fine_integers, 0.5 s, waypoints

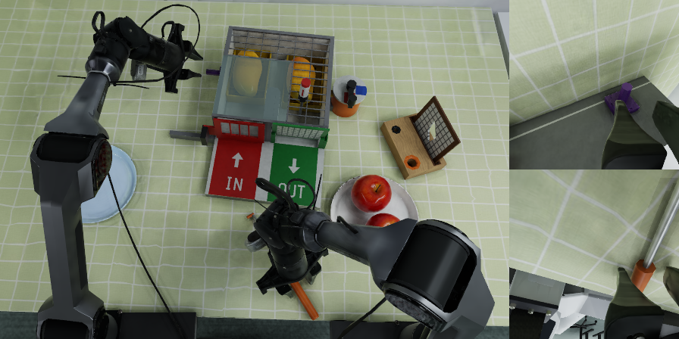R 96 -81 16, -32 -23 -92, 54 -84 2, 40. L 561 157 79, 33 -49 -80, 90 -9 43, 31. Camera -6 0 850, 38 2 -92, 4 -100 0
9644,-8109,1563,28395,8205,-5720,4009,56149,15655,7931,19445,15810,-756,3133

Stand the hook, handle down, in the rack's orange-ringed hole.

9829,-7702,1763,28537,8262,-5588,0,56104,15579,8019,19413,15854,-598,3200
